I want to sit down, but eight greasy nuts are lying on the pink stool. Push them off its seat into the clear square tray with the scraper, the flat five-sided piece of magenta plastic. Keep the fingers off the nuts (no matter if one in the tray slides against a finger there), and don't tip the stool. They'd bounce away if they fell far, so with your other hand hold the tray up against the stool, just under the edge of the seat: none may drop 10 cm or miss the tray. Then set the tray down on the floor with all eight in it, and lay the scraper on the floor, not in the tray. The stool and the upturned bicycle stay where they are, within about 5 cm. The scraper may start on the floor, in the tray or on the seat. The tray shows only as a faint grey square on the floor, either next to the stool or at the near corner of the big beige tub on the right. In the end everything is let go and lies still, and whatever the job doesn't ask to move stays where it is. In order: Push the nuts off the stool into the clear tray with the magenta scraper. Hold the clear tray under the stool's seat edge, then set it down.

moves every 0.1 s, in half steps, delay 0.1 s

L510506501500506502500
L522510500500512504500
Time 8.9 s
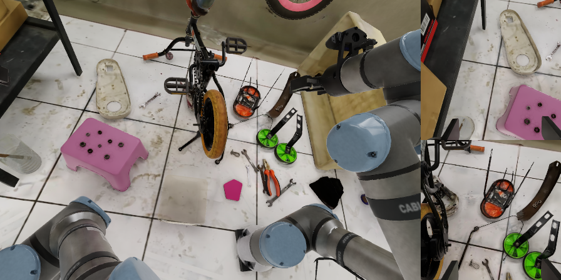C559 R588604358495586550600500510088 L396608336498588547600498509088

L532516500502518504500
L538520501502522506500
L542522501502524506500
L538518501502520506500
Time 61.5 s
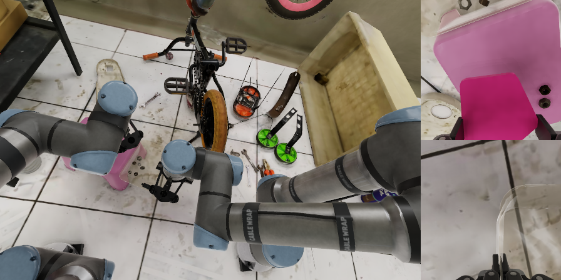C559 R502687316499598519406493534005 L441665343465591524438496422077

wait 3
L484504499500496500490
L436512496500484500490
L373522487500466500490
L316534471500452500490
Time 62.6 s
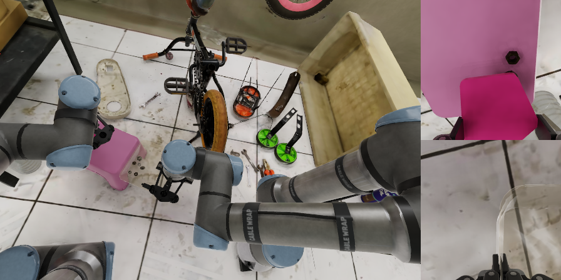C559 R502687316499598519406493534005 L415669339460591515459496409077

L428516469500478500490
L463510481498488500490
L483506491
L492504495
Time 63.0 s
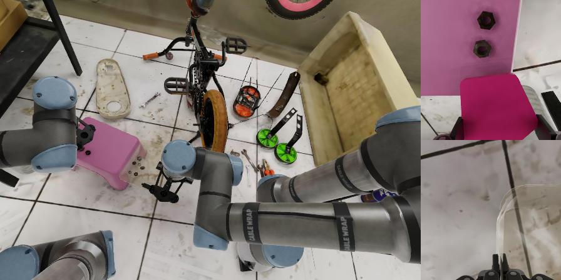C559 R502687316499598519406493534005 L403671335459591510470496405077

L496504496
hold
hold
hold
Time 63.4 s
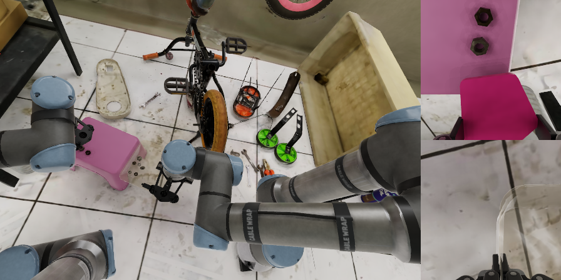C559 R502687316499598519406493534005 L402672334459591509471496404077

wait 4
L504510500
L506522498502498500490
L506524500
L510526499
L512524499
L520518497
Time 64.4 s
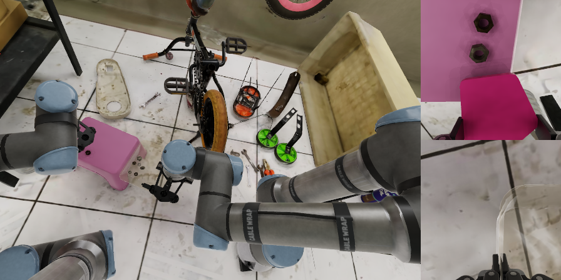C559 R502687316499598519406493534005 L403674334459591509471496404077

L530512494
L539506493
L543504493
L547502491
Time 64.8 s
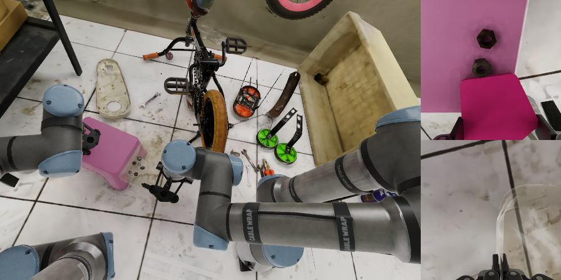C559 R502687316499598519406493534005 L407676333459591509472496404077

L547500491
L549498491
L536498495
L536496495
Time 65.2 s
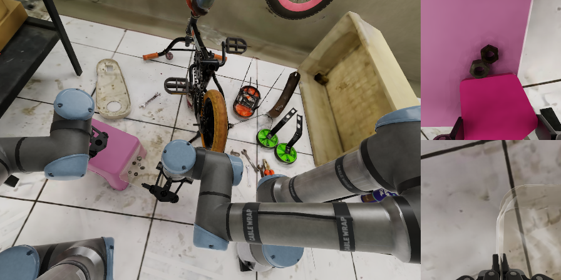C559 R502687316499598519406493534005 L412677332459591508472496404077

L538496495
L542496495
L544496495
L547496493
